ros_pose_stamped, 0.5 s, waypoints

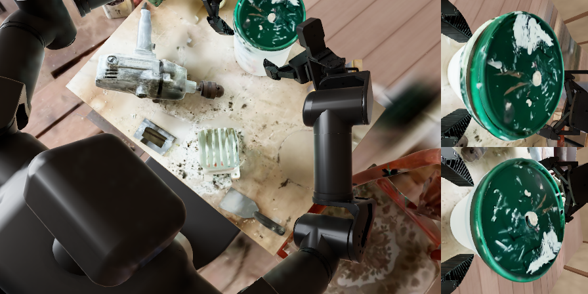R 567 20 147, 24 66 -71, 94 -33 1, 105. L 576 156 147, 14 -69 -71, -98 -20 -1, 105. Camera 160 -88 1017, 10 8 -99, 62 -78 0
right_pose: {position: {x: 0.5672, y: 0.0198, z: 0.1472}, orientation: {x: -0.753, y: -0.538, z: -0.312, w: 0.215}}
right_gripper: {position: 0.1052}
left_pose: {position: {x: 0.5761, y: 0.1562, z: 0.1474}, orientation: {x: 0.715, y: -0.588, z: 0.295, w: 0.237}}
left_gripper: {position: 0.1052}

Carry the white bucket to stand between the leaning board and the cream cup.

right_pose: {position: {x: 0.5639, y: 0.0197, z: 0.1458}, orientation: {x: -0.750, y: -0.540, z: -0.311, w: 0.221}}
left_pose: {position: {x: 0.5745, y: 0.1557, z: 0.1469}, orientation: {x: 0.712, y: -0.588, z: 0.298, w: 0.242}}
